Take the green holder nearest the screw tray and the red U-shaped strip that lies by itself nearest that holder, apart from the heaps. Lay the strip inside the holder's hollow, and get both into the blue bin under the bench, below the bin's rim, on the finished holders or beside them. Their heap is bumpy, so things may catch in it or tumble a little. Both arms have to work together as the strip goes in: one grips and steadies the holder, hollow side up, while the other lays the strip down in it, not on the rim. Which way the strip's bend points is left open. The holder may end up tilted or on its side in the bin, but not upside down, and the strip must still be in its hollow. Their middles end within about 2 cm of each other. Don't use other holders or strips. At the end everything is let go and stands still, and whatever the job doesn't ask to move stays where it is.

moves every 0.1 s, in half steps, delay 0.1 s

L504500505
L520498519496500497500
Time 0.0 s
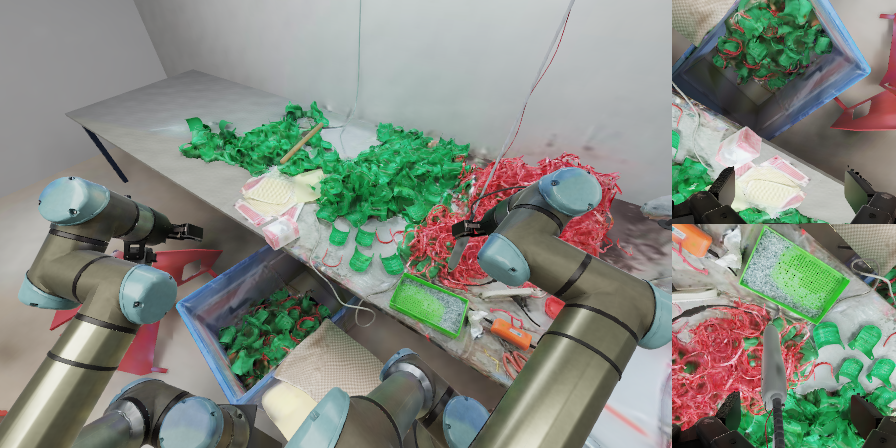C547 R584640368499588547400498501088 L398637368499587549400500498088

L543496539492500493500
L571494562486500489500
L595500579482502486500
L620506596477500484500
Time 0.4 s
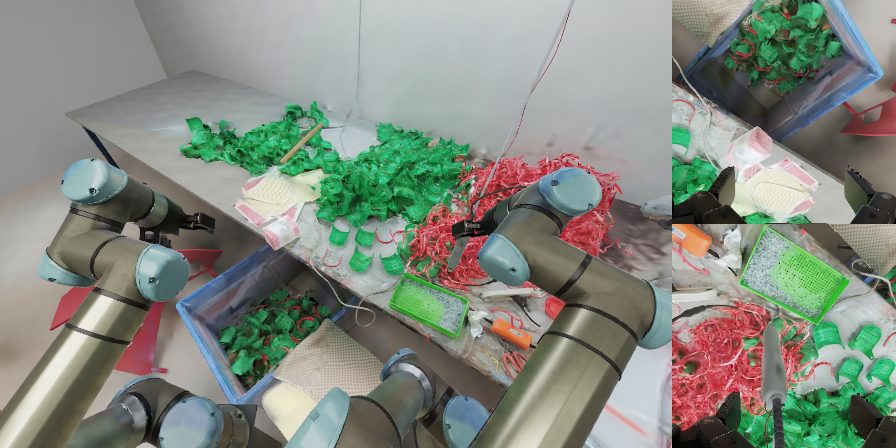C547 R584640368499588547400498501088 L406637375503590544400504498088

L642518608474500483500
L663530616470498483500
L682548618466498485500
L698566615465496486500
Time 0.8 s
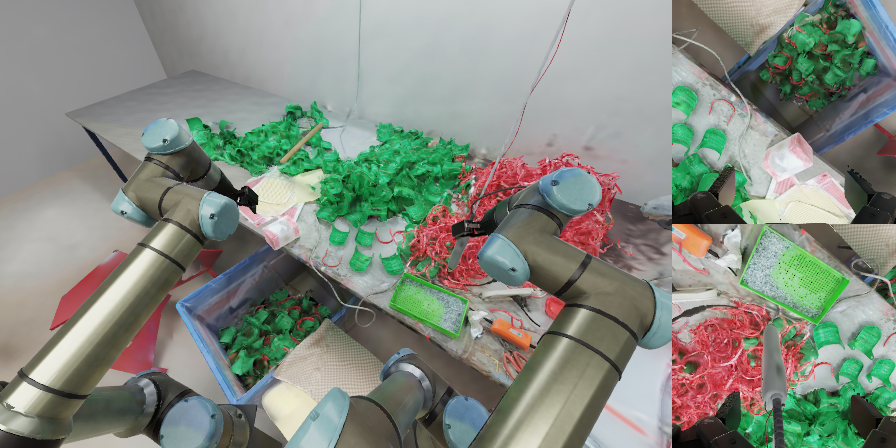C547 R584640368499588547400498501088 L432641395512595529401514496088

L710586609461494487500
L719606598461494487500
L721622584460492490500
L719638567460492495500
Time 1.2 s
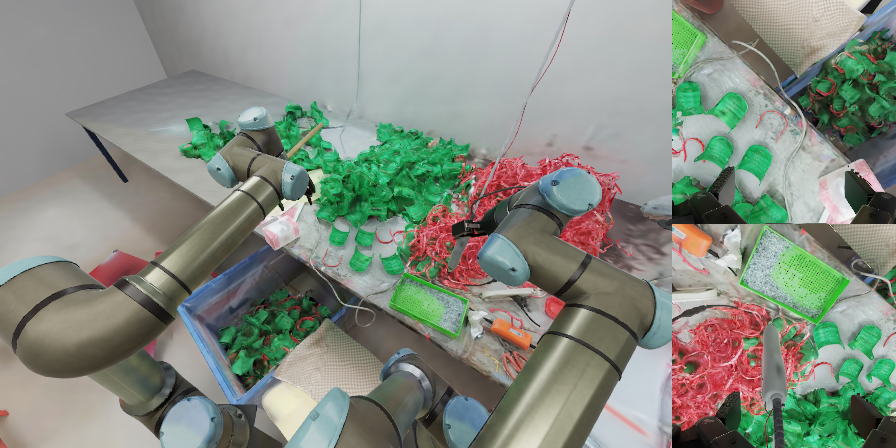C547 R584640368499588547400498501088 L471657414520598506403520488088

L711648549462490498500
L698654530462492500500
L677654514465492501500
L656646502469492504500
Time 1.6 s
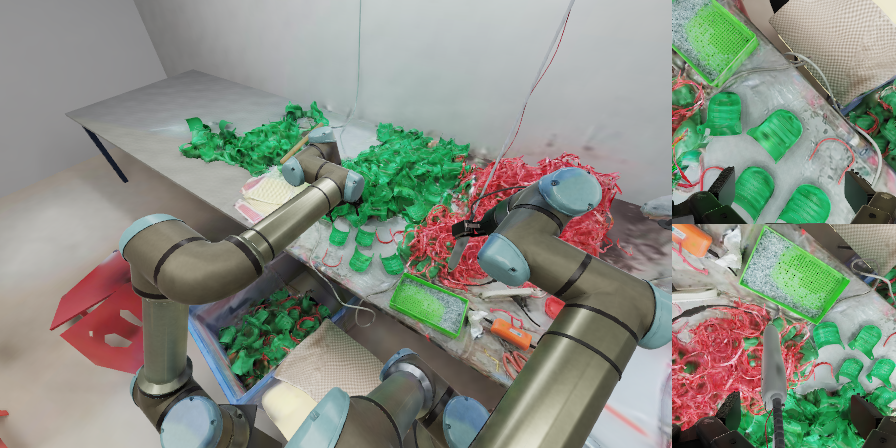C547 R584640368499588547400498501088 L508683423521596484404518478088

L632634493473492504500
L607612487480494505500
L576586488484496503500
L546554489490498502500
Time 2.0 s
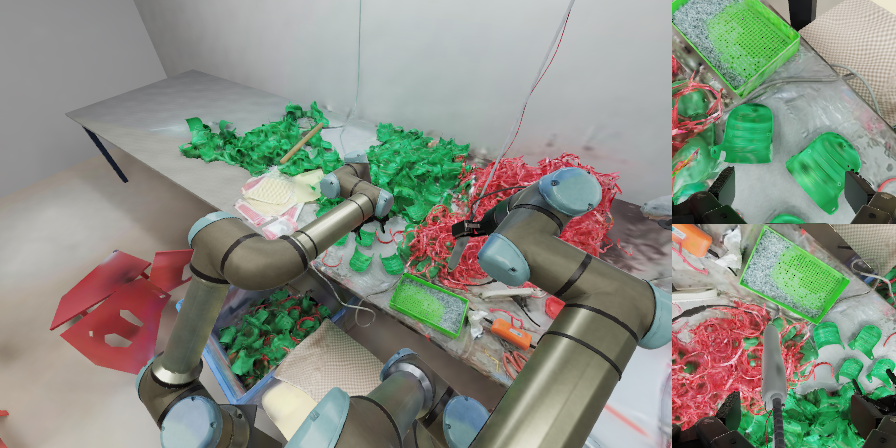C547 R584640368499588547400498501088 L531706422520593469405511472088

L521524497
L505506497
hold
hold
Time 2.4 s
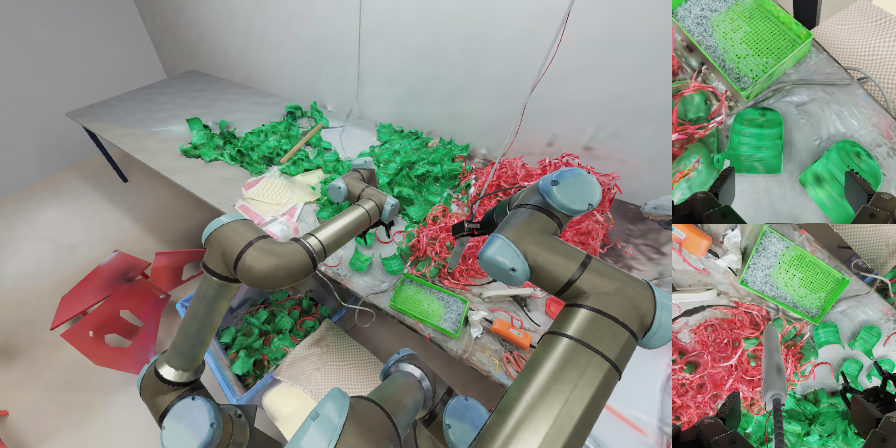C547 R584640368499588547400498501088 L535711421520592467405510471088

hold
L505510496500500500460
L507518492500500500460
L511524490500500500460
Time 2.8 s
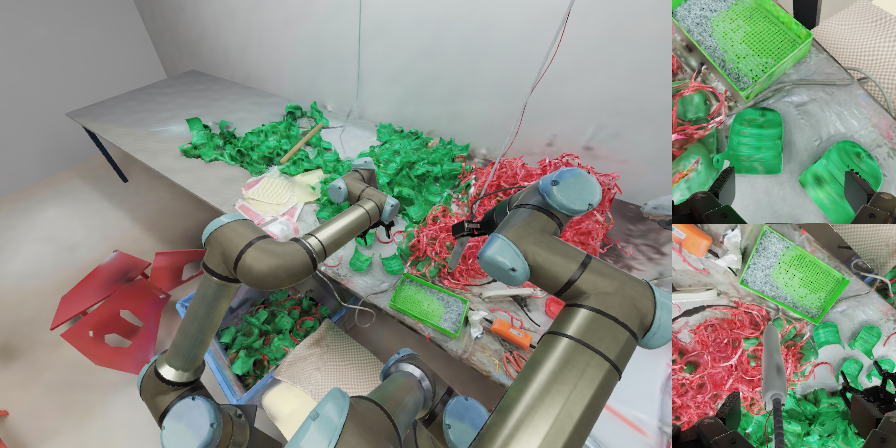C547 R584640368499588547400498501088 L535712420520592467405510471079

L510522493500500500460
L506514495500500500460
L505512496500500500465
L506514495500500500476
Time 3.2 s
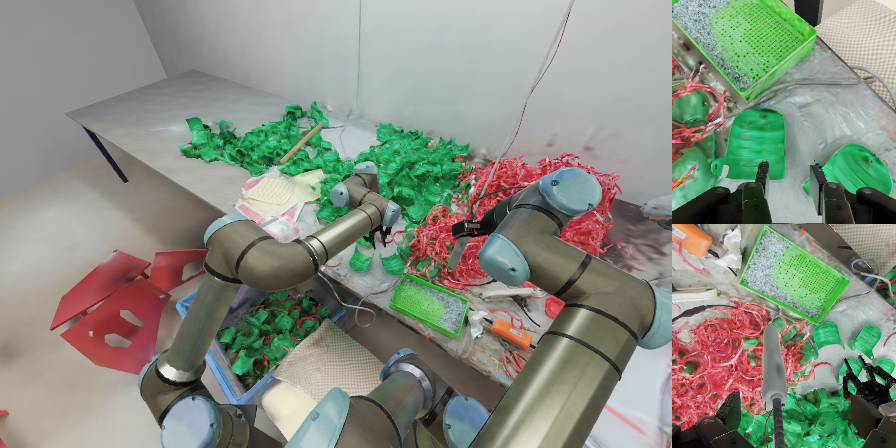C547 R584640368499588547400498501088 L537715419520592467405510471028

L508514494500500500492
L506516495
L505514496
L505512496
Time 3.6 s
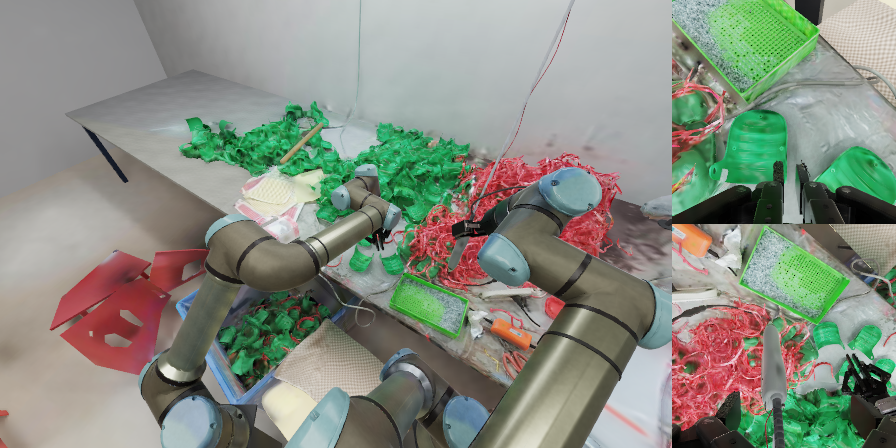C547 R584640368499588547400498501088 L538717418520592467405510471012

L505512496
L505510496
L504508498
L504508498
